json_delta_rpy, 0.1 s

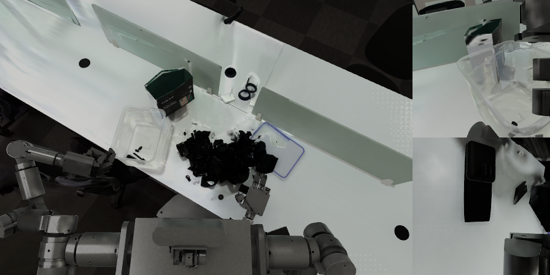R 252 -255 81, 31 10 -95, -57 82 -10, 110, tips -60 -35 151, -95 -159 147, -72 -180 144, -6 -90 63. L 367 434 275, 78 1 -62, 2 -100 1, 44, tips -58 83 128, -64 133 124, -41 158 128, -11 105 32. Camera 46 -25 1348, 35 -1 -94, 2 -100 1

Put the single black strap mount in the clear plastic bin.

{"right": {"position": {"x": -0.9, "y": 0.5, "z": -1.2}, "rotation": {"roll": 0.0, "pitch": 0.3, "yaw": 0.1}, "grip": 0.88}, "left": {"grip": 0.35}}
